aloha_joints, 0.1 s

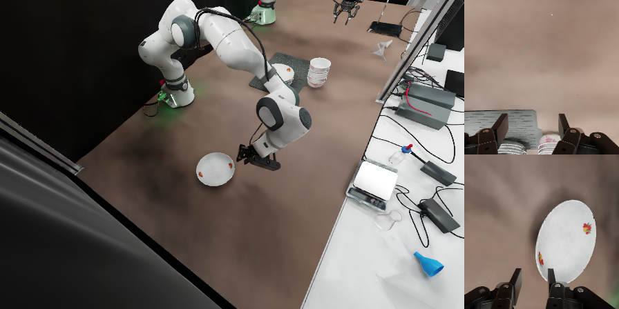R joints -2 50 -15 -74 -11 94 47, 573 -751 86, -54 -25 -81, -68 -43 59, 34. L joints -6 19 4 -116 -47 125 -60, 586 396 160, 1 -58 -82, 100 -1 2, 64. Camera 850 -1139 860, -36 42 -83, 83 55 -8
[-0.109, 0.326, 0.076, -2.024, -0.813, 2.186, -1.047, 0.72, -0.030, 0.870, -0.256, -1.297, -0.200, 1.644, 0.818, 0.38]

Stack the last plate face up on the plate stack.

[-0.103, 0.296, 0.079, -2.039, -0.835, 2.156, -1.068, 0.73, -0.012, 0.896, -0.277, -1.293, -0.244, 1.667, 0.845, 0.38]
